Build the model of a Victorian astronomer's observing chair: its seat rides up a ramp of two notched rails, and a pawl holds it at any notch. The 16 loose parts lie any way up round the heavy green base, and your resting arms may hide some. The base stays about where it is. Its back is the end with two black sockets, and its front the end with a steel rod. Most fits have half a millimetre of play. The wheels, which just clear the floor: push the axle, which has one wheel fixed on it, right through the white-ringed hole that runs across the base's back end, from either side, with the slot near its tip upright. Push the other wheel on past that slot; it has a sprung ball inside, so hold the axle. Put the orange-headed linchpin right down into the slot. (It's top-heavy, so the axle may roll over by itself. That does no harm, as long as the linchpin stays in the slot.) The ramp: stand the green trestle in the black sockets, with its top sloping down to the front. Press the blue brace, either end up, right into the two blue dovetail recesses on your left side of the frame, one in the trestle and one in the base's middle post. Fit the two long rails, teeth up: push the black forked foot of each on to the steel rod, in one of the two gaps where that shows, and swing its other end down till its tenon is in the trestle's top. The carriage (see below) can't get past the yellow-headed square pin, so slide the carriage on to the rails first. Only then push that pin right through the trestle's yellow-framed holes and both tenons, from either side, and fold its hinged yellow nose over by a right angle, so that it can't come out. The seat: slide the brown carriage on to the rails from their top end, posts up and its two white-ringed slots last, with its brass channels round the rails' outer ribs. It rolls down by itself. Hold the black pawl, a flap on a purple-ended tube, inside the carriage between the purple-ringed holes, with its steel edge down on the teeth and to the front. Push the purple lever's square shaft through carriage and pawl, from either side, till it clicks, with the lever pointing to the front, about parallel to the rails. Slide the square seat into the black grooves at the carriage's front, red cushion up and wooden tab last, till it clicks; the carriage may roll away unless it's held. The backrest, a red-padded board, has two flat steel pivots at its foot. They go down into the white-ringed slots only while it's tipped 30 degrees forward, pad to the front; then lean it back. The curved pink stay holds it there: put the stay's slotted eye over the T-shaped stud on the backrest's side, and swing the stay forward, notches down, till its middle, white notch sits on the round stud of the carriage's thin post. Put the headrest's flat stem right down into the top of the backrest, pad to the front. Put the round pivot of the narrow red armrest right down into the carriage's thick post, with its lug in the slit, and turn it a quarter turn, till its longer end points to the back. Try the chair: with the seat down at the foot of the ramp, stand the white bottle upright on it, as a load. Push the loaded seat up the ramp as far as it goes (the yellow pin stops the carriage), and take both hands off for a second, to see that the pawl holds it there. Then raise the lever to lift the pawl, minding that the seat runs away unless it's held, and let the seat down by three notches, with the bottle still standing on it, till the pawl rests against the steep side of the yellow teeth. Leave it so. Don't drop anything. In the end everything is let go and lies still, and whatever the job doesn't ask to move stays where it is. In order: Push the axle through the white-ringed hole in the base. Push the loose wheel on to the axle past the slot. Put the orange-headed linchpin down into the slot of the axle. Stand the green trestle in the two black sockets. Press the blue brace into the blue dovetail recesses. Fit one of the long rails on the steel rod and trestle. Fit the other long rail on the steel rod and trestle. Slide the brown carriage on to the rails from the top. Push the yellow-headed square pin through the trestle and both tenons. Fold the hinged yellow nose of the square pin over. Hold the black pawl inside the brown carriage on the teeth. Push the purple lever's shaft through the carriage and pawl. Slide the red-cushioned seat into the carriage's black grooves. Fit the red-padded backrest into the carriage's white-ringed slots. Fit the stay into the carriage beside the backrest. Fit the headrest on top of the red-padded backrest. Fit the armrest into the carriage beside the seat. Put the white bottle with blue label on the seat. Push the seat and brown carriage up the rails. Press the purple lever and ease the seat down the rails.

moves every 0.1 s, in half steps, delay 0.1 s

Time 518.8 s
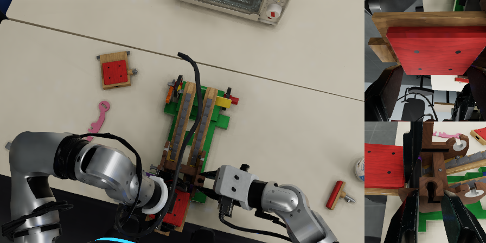C575 R504672266417550524527500596020e560636215 L498674253547587484527504596066e439636273

L496500493
L497500495
L499500496
Le505512503
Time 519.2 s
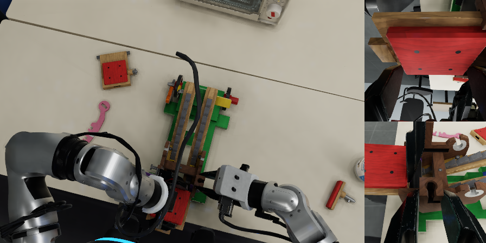C575 R504672266417550524527500596020e560636215 L497674253547587483527504596066e439636272

Le505512503
hold
hold
hold
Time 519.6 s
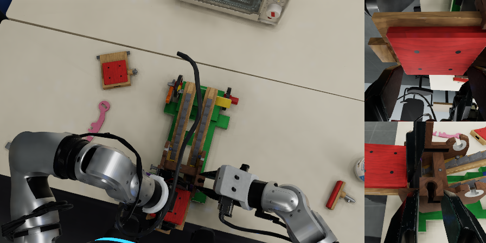C575 R504672266417550524527500596020e560636215 L497674253547587483527504596066e440636273

L500502502504498499490
L503502503508494500490
L504502509508494500490
L504502516
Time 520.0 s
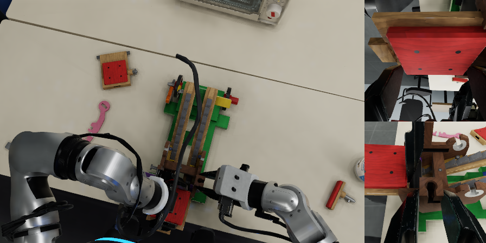C575 R504672266417550524527500596020e560636215 L498675253547587486526502597066e440636273

L504502520
L505502521e493490497
L508502527506498499490e493486497
L509502531508496498490
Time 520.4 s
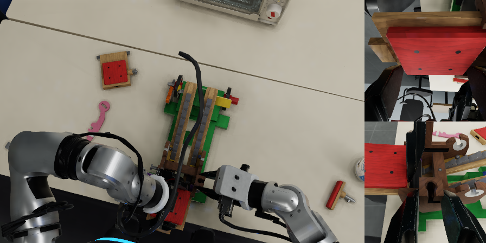C575 R504672266417550524527500596020e560636215 L498674253546587482527505596066e440635272

L510504537509496496490
L500500500500500500490
L500500500500500500490
L498498498
